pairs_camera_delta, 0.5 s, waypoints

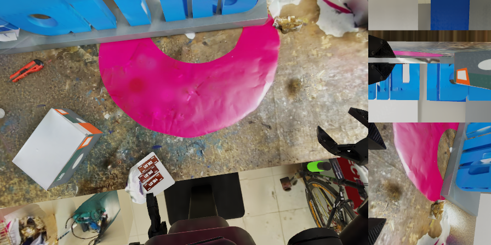R 444 -21 668, -37 -70 61, 86 -50 -4, 103. L -126 277 821, -21 -98 3, -6 -1 -100, 7. Camera 852, -6 -1 -100

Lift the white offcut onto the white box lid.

L: position x=-162 y=-32 z=-114 rotation rx=-1.0 ry=-0.6 rz=-19.3 grip=-7
